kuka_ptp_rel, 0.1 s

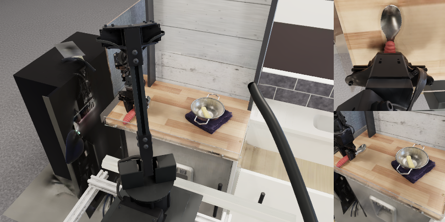R joints 35 18 25 1 45 39, 256 172 14, 1 0 -100, -7 -100 0, 21. Camera -312 -173 567, 70 30 -65, 38 -92 -1

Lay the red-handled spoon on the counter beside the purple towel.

PTP_REL {A1 -0.06, A2 -0.62, A3 0.09, A4 -0.02, A5 0.31, A6 0.34}
GRIP(0.0)
